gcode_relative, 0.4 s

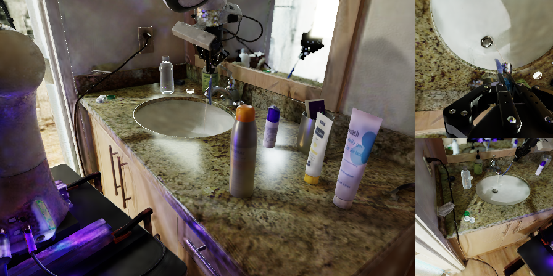R 608 50 173, 31 26 -91, -9 97 24, 11. Camera -90 -575 377, 66 60 -44, 68 -74 1

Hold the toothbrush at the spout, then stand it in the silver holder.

G91 G1 X-3.2 Y-55.0 Z36.3 A-4.2 B2.6 C-1.0 S0.3
